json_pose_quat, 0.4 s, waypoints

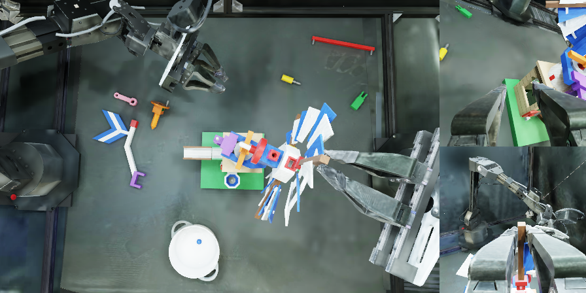R 12 -113 416, 39 92 4, 92 -39 -1, 7. L 178 6 172, -38 -85 -36, -85 18 49, 28. Camera 2 -4 694, 9 2 -100, 1 -100 -2
{"right": {"position": [0.012, -0.113, 0.416], "rotation": [0.403, -0.580, -0.380, -0.597], "gripper": 0.007}, "left": {"position": [0.178, 0.006, 0.172], "rotation": [0.540, 0.620, -0.544, 0.165], "gripper": 0.028}}

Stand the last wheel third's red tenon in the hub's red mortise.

{"right": {"position": [0.012, -0.113, 0.411], "rotation": [0.403, -0.581, -0.379, -0.597], "gripper": 0.000}}
